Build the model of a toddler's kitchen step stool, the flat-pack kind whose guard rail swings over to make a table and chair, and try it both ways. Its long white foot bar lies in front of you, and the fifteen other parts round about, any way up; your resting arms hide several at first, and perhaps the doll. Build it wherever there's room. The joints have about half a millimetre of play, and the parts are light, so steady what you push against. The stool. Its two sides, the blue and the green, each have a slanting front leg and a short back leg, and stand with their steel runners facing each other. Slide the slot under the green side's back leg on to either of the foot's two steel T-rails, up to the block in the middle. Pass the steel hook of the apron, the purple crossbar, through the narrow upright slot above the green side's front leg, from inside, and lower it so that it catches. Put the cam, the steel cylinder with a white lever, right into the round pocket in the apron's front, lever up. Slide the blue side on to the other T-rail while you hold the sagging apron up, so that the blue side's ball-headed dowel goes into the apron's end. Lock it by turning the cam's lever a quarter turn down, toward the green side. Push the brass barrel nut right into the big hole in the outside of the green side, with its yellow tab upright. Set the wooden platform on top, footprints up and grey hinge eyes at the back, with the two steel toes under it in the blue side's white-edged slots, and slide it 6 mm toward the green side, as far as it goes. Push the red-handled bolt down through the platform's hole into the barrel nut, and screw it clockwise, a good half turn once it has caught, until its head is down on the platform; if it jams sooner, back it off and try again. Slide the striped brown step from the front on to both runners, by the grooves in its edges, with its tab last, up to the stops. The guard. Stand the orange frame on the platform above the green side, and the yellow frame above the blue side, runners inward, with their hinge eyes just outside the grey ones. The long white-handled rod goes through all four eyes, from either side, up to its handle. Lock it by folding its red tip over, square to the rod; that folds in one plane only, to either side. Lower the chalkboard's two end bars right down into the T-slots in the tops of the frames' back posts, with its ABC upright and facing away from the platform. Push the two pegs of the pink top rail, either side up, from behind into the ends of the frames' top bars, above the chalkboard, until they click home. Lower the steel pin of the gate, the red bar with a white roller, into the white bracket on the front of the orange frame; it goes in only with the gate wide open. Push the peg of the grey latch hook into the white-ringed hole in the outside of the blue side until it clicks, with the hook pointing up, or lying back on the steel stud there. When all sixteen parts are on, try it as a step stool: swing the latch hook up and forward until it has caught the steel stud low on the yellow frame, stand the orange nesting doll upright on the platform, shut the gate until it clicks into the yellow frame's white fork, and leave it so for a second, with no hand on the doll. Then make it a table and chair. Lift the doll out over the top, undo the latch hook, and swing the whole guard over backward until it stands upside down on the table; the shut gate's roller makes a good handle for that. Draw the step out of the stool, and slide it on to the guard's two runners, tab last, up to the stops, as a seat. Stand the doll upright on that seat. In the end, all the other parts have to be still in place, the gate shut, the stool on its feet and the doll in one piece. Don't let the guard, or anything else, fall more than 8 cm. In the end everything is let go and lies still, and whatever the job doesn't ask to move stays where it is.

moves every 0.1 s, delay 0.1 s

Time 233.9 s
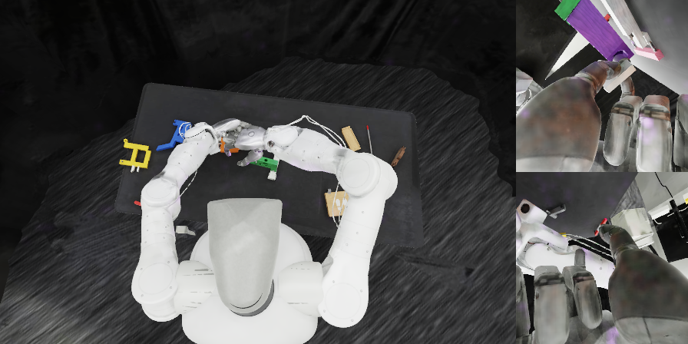C572 R477770353458589483574524438036e563689310 L490798385582553478523506597009e422742307

R505509502505496495500
R505508503505496495500
R507510505507496495500
R508511505507496495500
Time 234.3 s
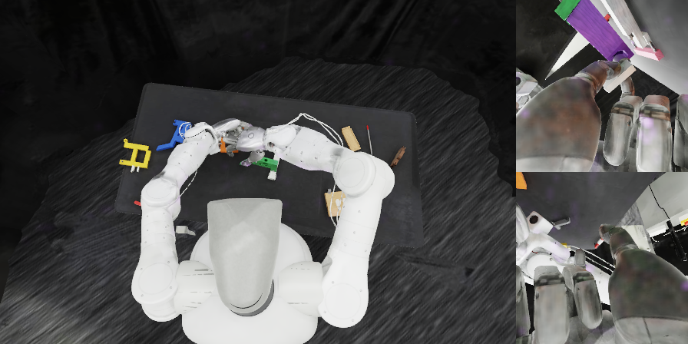C572 R480774354466593489580523445036e561689311 L490798385582553478523506597009e422742307

R507509504506496495500e500503501
R507508505506496495500e500503501
R508509506506497495500
R508510506507496494500
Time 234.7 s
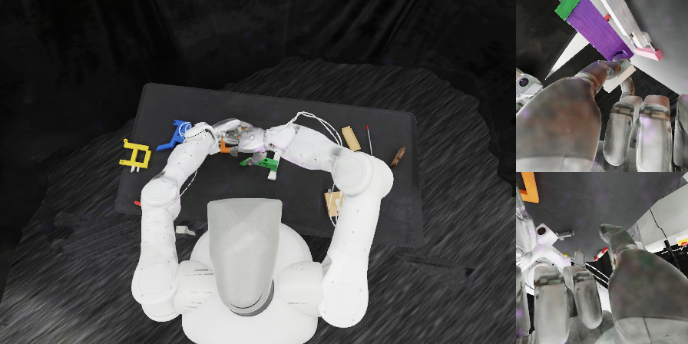C572 R483778356474596496585521452036e560689311 L490798385582553478523506597009e422742307

R507509505506496495500
R507508506506497495500
R508508507507497494500
R508508507507496494500
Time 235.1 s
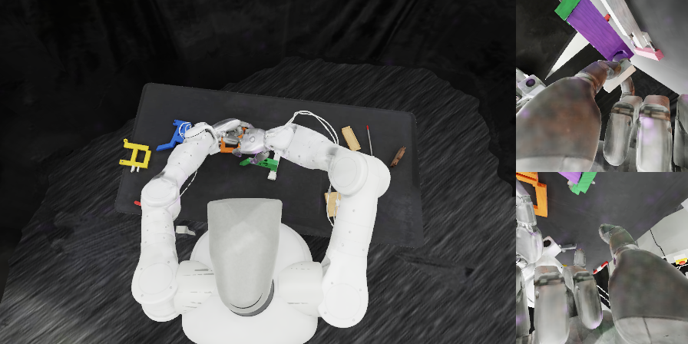C572 R486782358482598504589518458036e558688311 L490798385582553478523506597009e422742307

R507508507506496495500
R507507507506496495500
R507506507506497495500
R507506507505498496500
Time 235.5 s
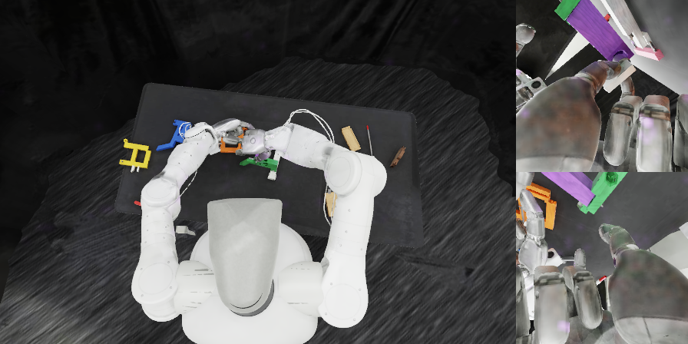C572 R490785361490599512593514465036e555688312 L490798385582553478523506597009e422742307

R506505506504498496500e501503501
R505505505504498496500
R504504504503498498500
R504503504503498498500
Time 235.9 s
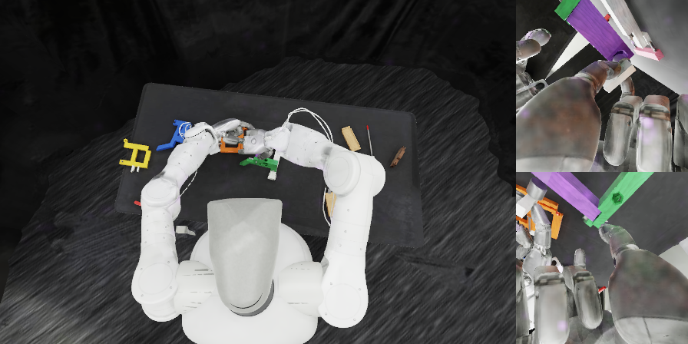C572 R492787363495598518594510469036e555688312 L490798385582553478523506597009e422742307

R504503504503498497500
R503503504503499498500
R503502503503499498500
R503502503502499498500
